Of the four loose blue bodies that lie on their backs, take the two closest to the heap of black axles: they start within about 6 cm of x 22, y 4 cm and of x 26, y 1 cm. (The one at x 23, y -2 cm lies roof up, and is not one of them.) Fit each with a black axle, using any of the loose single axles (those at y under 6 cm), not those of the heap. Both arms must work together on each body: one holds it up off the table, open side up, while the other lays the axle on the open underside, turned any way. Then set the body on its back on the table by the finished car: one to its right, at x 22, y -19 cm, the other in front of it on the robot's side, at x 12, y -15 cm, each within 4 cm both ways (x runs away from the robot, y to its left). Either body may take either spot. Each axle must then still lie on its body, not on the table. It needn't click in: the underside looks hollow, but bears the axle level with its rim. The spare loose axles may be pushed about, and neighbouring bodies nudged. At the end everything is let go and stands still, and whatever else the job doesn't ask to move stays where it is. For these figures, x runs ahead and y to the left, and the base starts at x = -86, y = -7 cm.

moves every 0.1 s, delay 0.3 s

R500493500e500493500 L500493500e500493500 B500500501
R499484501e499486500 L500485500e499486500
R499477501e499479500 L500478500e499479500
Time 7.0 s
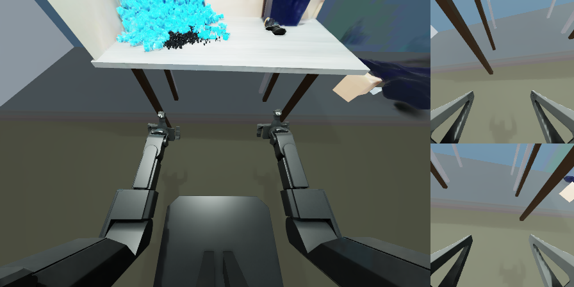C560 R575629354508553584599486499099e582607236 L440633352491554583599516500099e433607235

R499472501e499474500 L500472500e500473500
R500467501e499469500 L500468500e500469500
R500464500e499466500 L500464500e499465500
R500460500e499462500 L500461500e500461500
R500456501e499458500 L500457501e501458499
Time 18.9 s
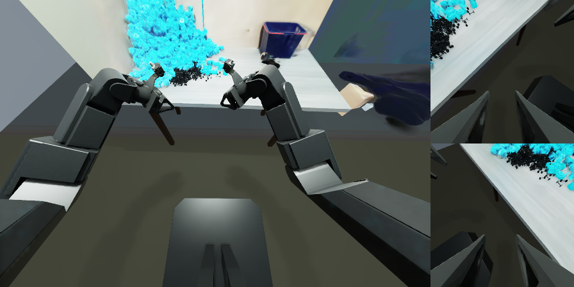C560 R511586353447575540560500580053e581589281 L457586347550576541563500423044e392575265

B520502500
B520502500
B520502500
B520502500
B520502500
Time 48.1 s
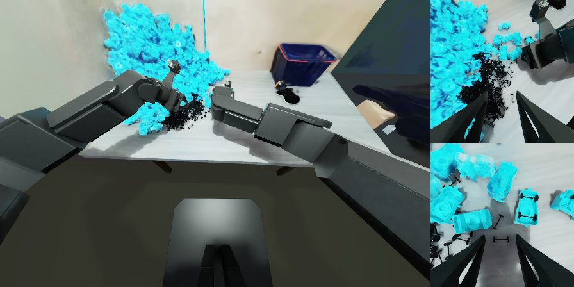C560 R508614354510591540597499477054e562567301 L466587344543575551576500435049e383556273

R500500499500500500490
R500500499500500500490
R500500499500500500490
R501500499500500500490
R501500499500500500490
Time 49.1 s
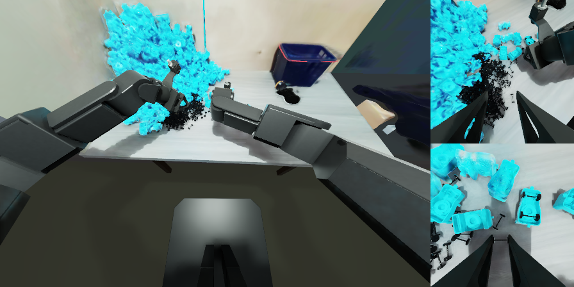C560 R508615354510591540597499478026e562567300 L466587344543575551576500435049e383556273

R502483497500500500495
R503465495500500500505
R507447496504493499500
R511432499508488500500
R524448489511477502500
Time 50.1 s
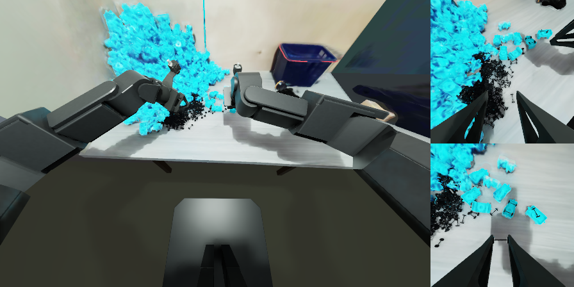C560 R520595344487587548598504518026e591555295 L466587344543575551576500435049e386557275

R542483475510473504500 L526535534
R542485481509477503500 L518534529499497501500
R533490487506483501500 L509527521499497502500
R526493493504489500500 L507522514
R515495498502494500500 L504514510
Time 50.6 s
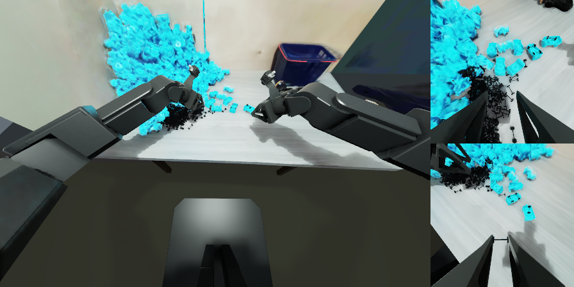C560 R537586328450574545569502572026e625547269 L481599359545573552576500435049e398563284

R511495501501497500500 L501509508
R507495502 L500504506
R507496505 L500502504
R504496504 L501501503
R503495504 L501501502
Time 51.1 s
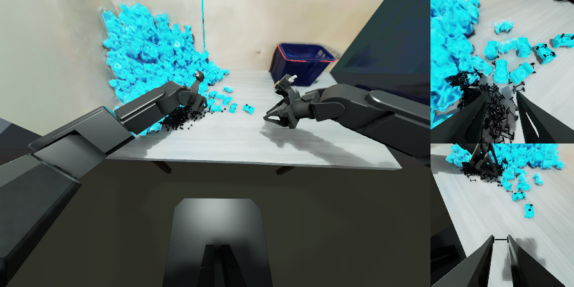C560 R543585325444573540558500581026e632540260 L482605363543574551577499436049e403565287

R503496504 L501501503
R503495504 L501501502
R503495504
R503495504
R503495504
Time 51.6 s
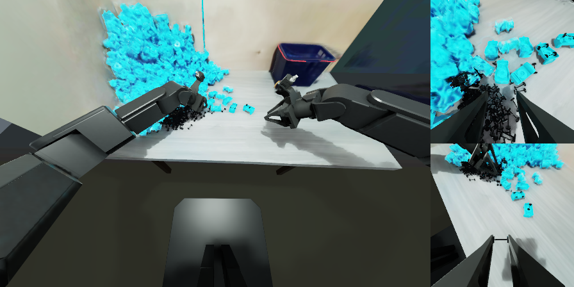C560 R543585325444573540558500581026e632540260 L482605363543574551577500436049e403565287

R503495504
R503495504
R503495504
R503496503
R502497502
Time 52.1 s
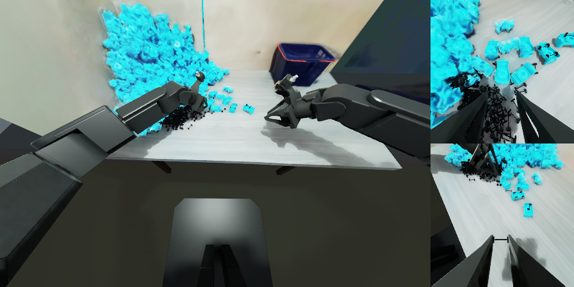C560 R544585325444573540559500581026e632540260 L482606363543574551577500436049e404565287

R501496502
R501497501
R500496501
R501496501
R500496501
R500496501
R500496501
R500496501
R500496501
R500496501 L501506503500502500495
R500496501 L503513507500503500495
R500496501 L503514509499501500494
R500497501 L504509509
R500497501 L505504510
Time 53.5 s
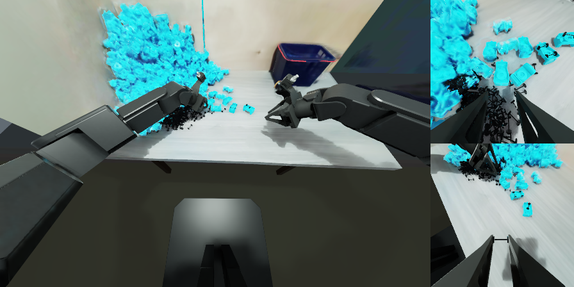C560 R544585325444573540559500581026e633540259 L484608365545574551575500434044e405565288

R500498500 L506503510
R500498501 L504503507
R500498500 L503503505
R500498501 L500501503500500501495
R500498500 L500499502500500501495
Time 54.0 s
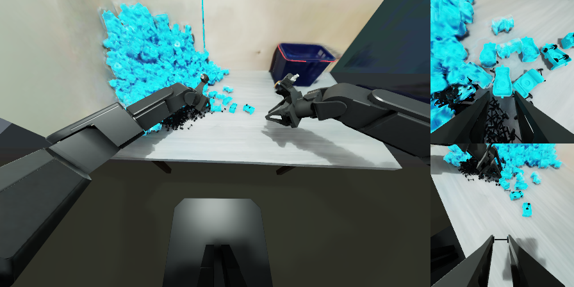C560 R544585326445573541559500581026e633540259 L487611369545574550575500433042e409565291

R500498501 L499499500500500500490
R500498500 L500499500500500500490
R500498501 L499500499500499500490
R500498500 L499500499500499500490
R500498501 L501500498499500500495
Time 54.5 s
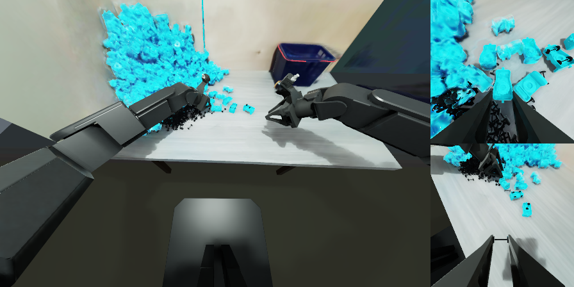C560 R544585326445573541559500581026e633540259 L487611370544574550575500433030e410565292

R500498500 L501500498499500500495
R499498500 L498481497500500499495
R500498500 L494463496500500499505
R499498500 L508454485503502497500
R499498500 L517453479506502496500
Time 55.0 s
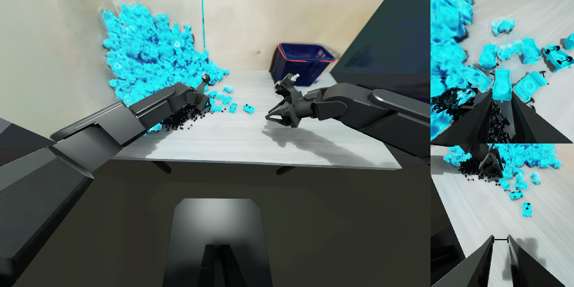C560 R544585326445573541559500581026e633540259 L487611369543575549575501434030e410565292

R499498500 L542471461506506494500
R499498500 L558486452507507492500e517530489
R499498500 L565499444504508491500e525538487
R499498500 L568498442503509490500
R491506506 L552498454504506494500
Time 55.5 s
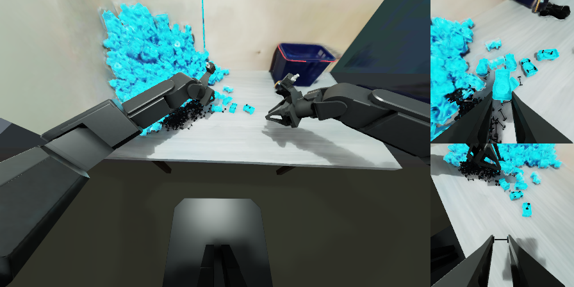C560 R544585326445573541559500581026e632540260 L498597359547569555573505432030e411566291

R482514513 L544506459502505496500
R477518514 L534514465500504497500
R479519509 L525514473499502498500
R490514506 L512509486
R495511503 L508506490
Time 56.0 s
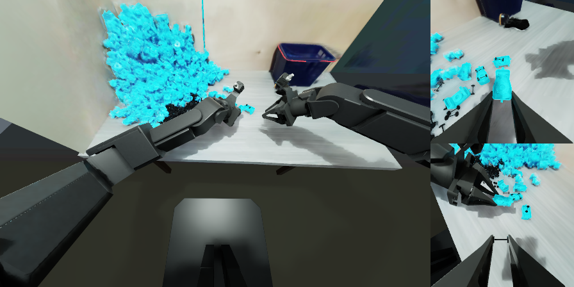C560 R539587330444572541559500581026e630542263 L523600338558561554567502426030e422579287

R497508500 L503503495
R497507499 L501502495
R498506498 L500501496
R498506498 L500501496
R498506498 L500501496
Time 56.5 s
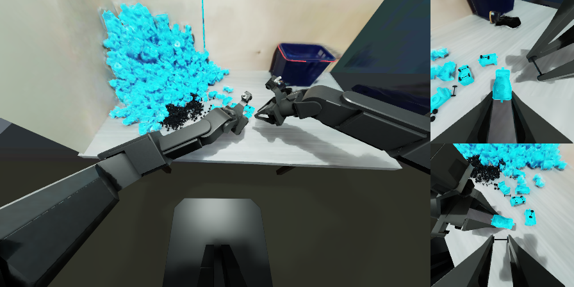C560 R537590332444572541560500580026e627546267 L527602335559561554567502426030e426582285

R497506498 L500501496
R498506498 L500501496
R498505498 L500501497
R499504499
R499504499
R499504499
R499504498
R499504498
R499502499
R499502499
R499502499
R499502499
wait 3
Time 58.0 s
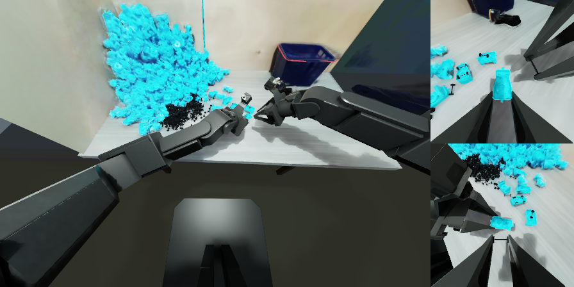C560 R536591332444572541559500580026e626547269 L527603334559561553567501426029e426583285

hold
R493508504
R486516509500501500500
R482518510
R485516508
R493510508
R497508505
R500504502500502500514
R501502500499501500512
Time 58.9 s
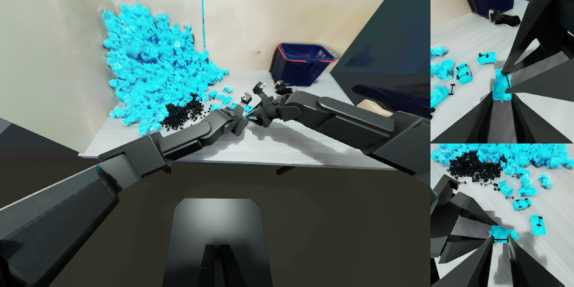C560 R529598336444572542560500580026e621552273 L527603334559561553567501426029e426583285

R500500499499500500508
R499498498 L500497501
R498497498 L500497502
R498497498 L500497502
R508486492 L499498502
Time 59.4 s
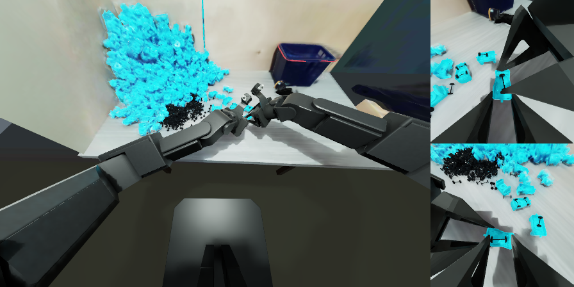C560 R530600337446572543561499579036e621551272 L527603334558561553567501426029e426583285

R518475485 L499498501
R526466479 L499505502497500503500
R528463480 L499511503494500506500
R521468483 L500514504493500508500
R515474487 L501513505493499508500
R508480492 L501511504495499506500
R505484496 L501510504496500504500
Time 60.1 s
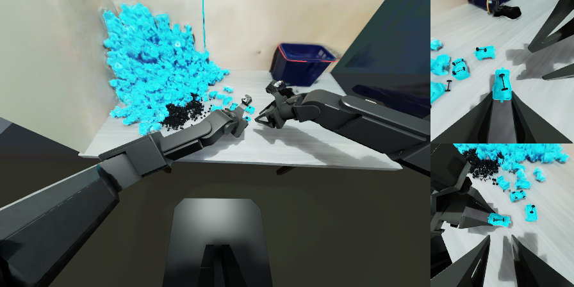C560 R541591329446574541561500579036e628545265 L526607333554568549566500425029e427582286

R502487498 L500510503498500503500
R501488500 L500509503
R501489500 L501506502
R501489500 L500503502
R501489500 L500503502499499500517
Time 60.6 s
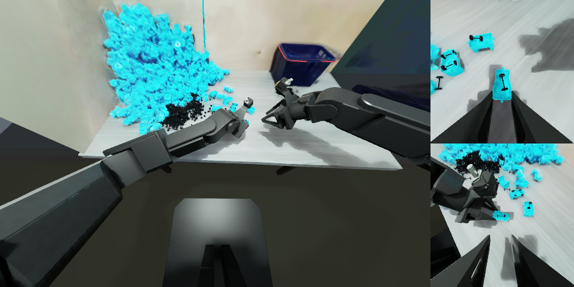C560 R543588326446573541561500579036e631542261 L526611333550574545567501425029e429581288

R501489501 L500503502499499501517
R501489501 L500503502499499501511
R501489501 L500503501
R501489501 L500503501
R501489501 L500503501
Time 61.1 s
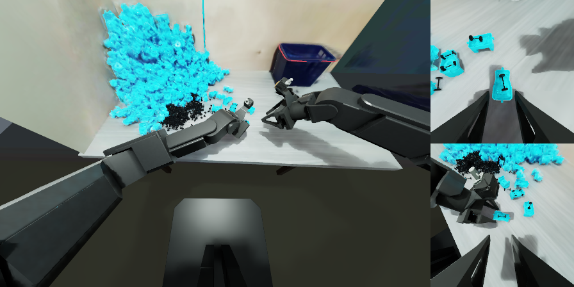C560 R543588326446573541561500579036e631542261 L527611333550573546567501425045e429581287

R501489501 L489495495
R501491502 L479487489
R501494501 L474472485
R500496500 L472463487
R500497500 L481461489
R500497500 L486464493502500497500e486495496
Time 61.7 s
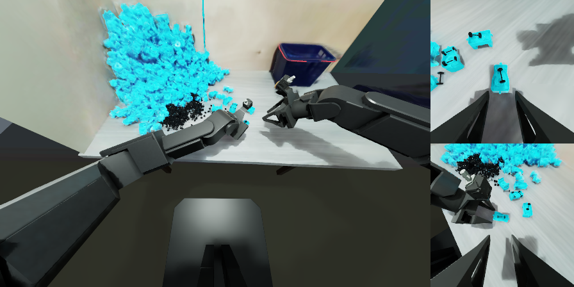C560 R543586327446573542561500579036e632541261 L521609329549576544566501425045e426581287

R500497500 L490475497e491497497
R500497500 L491483501
R500497500 L493493501
R500497501 L493495503
R500498501 L494496504
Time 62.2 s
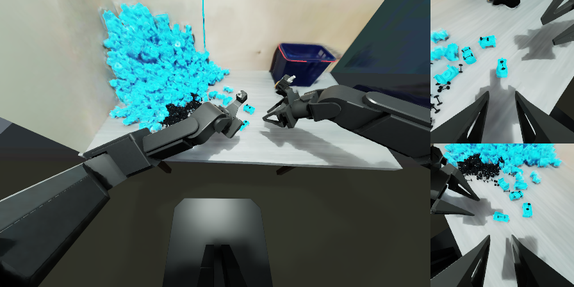C560 R543586326446573542561500579036e632541261 L517597324551574544565500424045e419579285

Re500503498 L494496504
L494496504
L494496504
R499507496 L494496504
R499507496 L496497503
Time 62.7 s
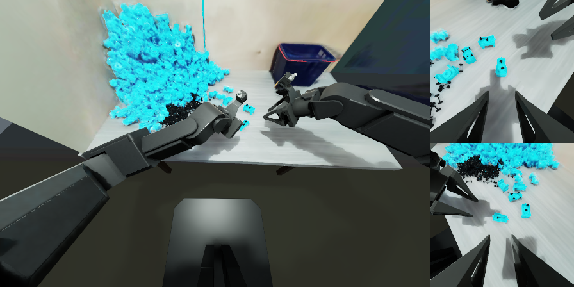C560 R544583328446572544561499579036e632541260 L516597324551574544565500424045e419579285

R499505497 L498497501
R499504498 L499497501
R499504497 L499498501
R500504498
R499504498
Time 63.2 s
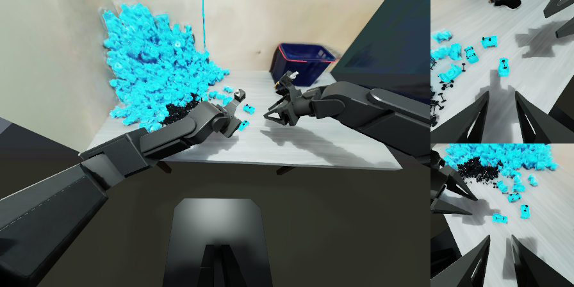C560 R543584327445572543561499579036e632541260 L515596325550574545566500425045e418579285

R499504498
R500504498
R500504498
R499504498
R499504498
R499504498
R500504498
R500504498
R500504498
R500503498
R500503498
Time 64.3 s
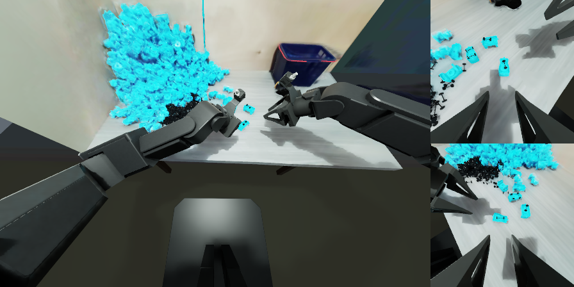C560 R543584327445572543561499579036e632541260 L515596325550574545566500425045e418579285

done
